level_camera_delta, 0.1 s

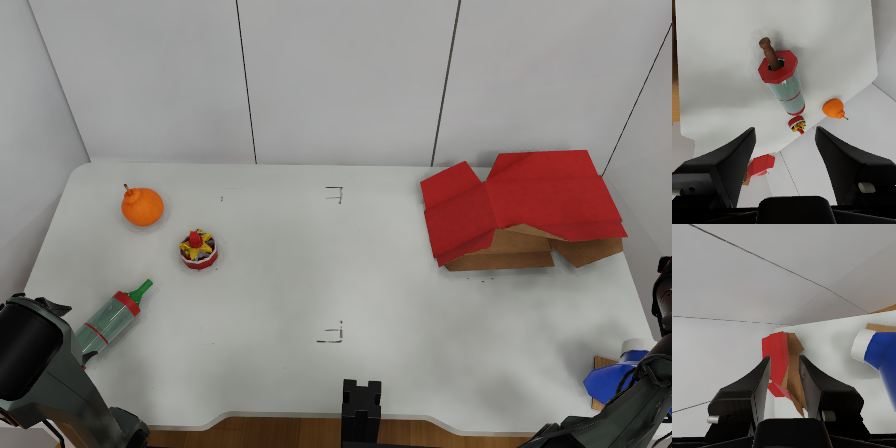R 484 716 465, 37 56 74, -2 80 -60, 36. L -417 855 444, 26 76 59, -55 -39 74, 78. Camera 980, 0 79 62, 100 0 0

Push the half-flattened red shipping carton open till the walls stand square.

R496515539507502502499 L517488502501513510501
